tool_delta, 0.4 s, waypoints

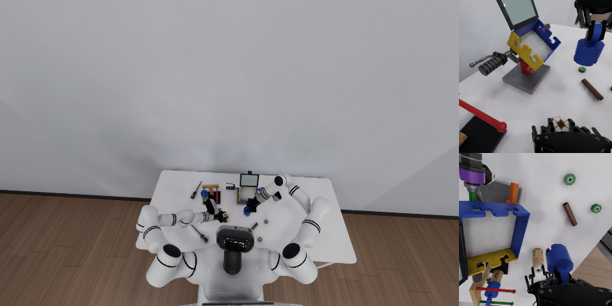R 108 1084 430, -50 86 -13, 23 -2 -97, 12. L -31 1195 433, 63 71 32, 44 1 -90, 30. Camera 1281, 0 78 63, 100 0 0

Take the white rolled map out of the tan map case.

R500500500500500500488 L508500493500500500470
